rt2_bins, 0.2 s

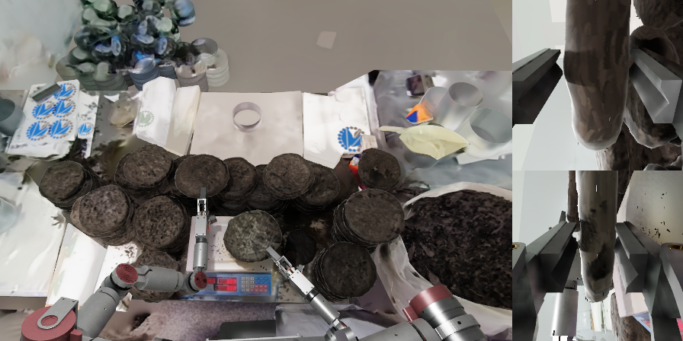R 318 -71 289, 77 61 -18, -14 -12 -98, 28. L 569 180 289, 99 -1 -14, -14 0 -99, 50. Camera 13 -15 1502, 47 -1 -88, -5 -100 -1

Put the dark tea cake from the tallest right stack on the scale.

0 128 137 123 127 129 129 255 135 131 127 128 130 131 224
